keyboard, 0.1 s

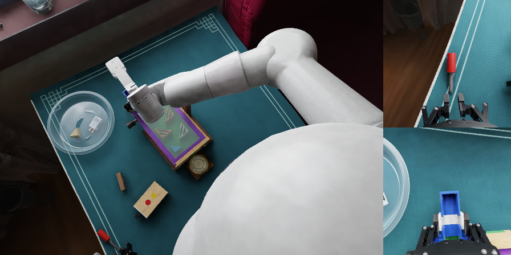R -195 847 326, -32 87 38, 77 1 64, 38. L -221 868 -161, -52 76 39, 60 0 80, 15. Camera 916, 0 97 26, 100 0 0

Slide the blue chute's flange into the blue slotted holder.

R> x11 L> x1
